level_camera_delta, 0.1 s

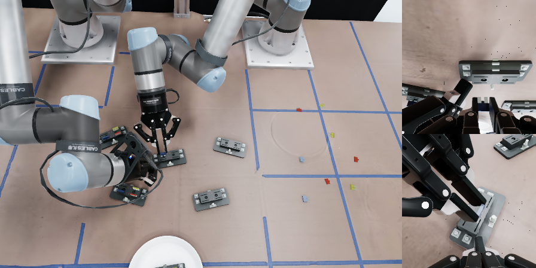R -88 778 341, 47 78 42, 66 0 -75, 0. L -68 738 374, 17 72 -67, 97 -1 24, 16. Camera 798, 5 86 50, 100 -6 0

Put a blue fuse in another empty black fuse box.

R500500500500500500501 L498502500500500501484
